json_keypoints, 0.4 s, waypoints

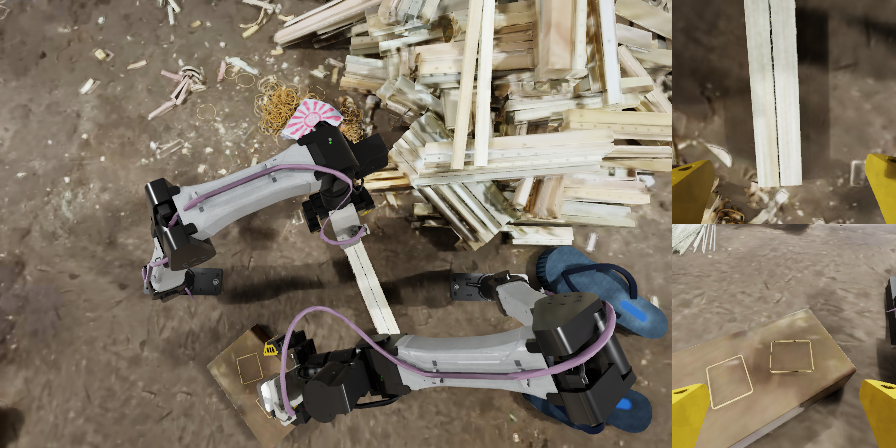R -174 113 160, -30 84 -46, 95 33 -1, 94. L 155 -10 124, -31 -12 -94, -39 92 2, 94. Camera 47 -5 715, 16 1 -99, 2 -100 -1
{"right": {"points": [-138.4, 12.3, 214.4, -227.7, 94.5, 160.5, -120.4, 131.6, 158.9]}, "left": {"points": [191.8, 3.8, 237.4, 132.7, 42.2, 125.0, 177.1, -62.4, 123.2]}}

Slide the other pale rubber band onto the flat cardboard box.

{"right": {"points": [-138.7, 12.0, 214.8, -226.9, 96.2, 161.8, -118.3, 132.0, 161.5]}, "left": {"points": [192.0, 5.2, 236.9, 132.3, 42.7, 124.2, 177.4, -62.5, 123.4]}}
